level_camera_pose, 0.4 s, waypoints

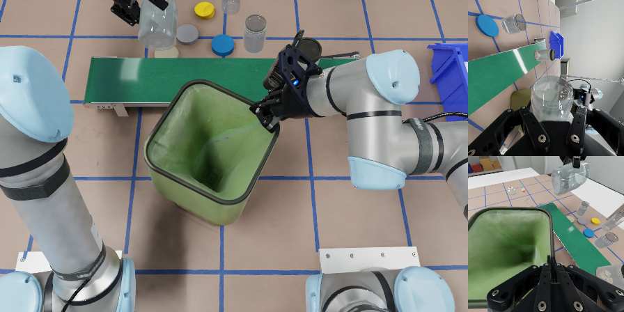R 65 652 374, -55 79 28, 45 0 89, 6. L -142 603 565, 81 42 -41, 42 -90 -11, 76. Camera 926, 2 93 38, 100 -3 0
R516663344445579528545500589006 L464651391581542459542410489076

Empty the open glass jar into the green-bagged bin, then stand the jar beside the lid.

R516663344445579528545500589000 L439663421579555474528429435035
